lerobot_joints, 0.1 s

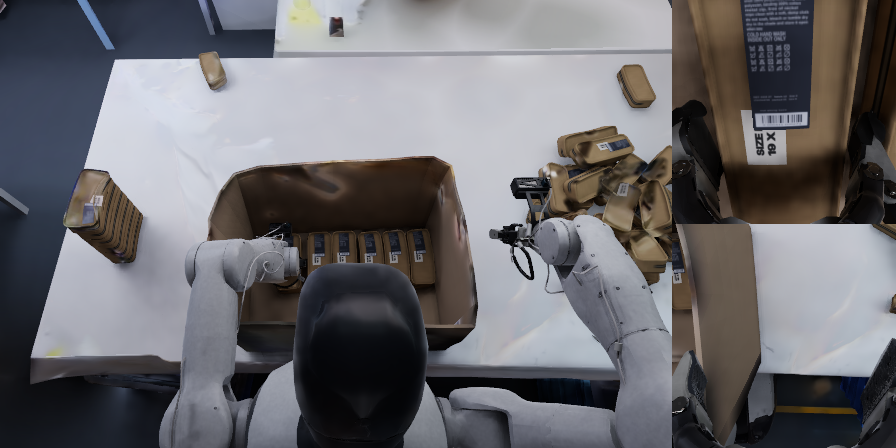R joints 108 -58 -104 -115 55 3 42, 399 -400 439, 49 0 -87, 1 -100 0, 119. L joints -17 -90 75 -79 -88 13 1, 486 163 33, 34 0 -94, 2 -100 0, 96. Camera -15 12 1351, 44 0 -90, -1 -100 0
{"right_j1.pos": 108.2, "right_j2.pos": -58.0, "right_j3.pos": -103.9, "right_j4.pos": -115.0, "right_j5.pos": 54.6, "right_j6.pos": 3.4, "right_j7.pos": 41.9, "right_grip.pos": 99, "left_j1.pos": -16.9, "left_j2.pos": -90.5, "left_j3.pos": 74.6, "left_j4.pos": -78.9, "left_j5.pos": -88.4, "left_j6.pos": 13.3, "left_j7.pos": 0.5, "left_grip.pos": 80}

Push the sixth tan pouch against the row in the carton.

{"right_j1.pos": 108.2, "right_j2.pos": -58.0, "right_j3.pos": -103.9, "right_j4.pos": -115.0, "right_j5.pos": 54.6, "right_j6.pos": 3.4, "right_j7.pos": 41.9, "right_grip.pos": 100, "left_j1.pos": -19.9, "left_j2.pos": -88.7, "left_j3.pos": 74.7, "left_j4.pos": -81.8, "left_j5.pos": -87.5, "left_j6.pos": 11.0, "left_j7.pos": 0.0, "left_grip.pos": 80}
